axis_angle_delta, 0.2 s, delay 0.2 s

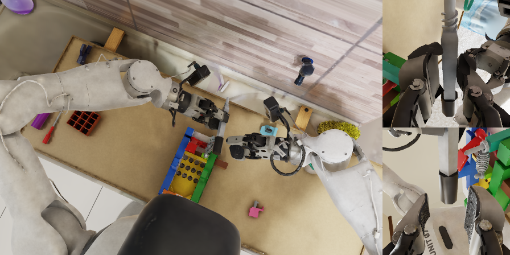R 364 -36 175, -24 91 -34, -11 -37 -92, 39. L 422 11 149, 10 -91 -41, 25 -38 89, 15. Camera 189 1 1060, 19 8 -98, 40 -91 0

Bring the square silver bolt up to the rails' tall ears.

right position: 0.2 -1.0 0.6; rotation: -0.49 -0.87 -0.07 16.5; gripper: 3.9
left position: 0.7 0.2 0.0; rotation: -0.42 -0.58 0.70 4.8; gripper: 0.0
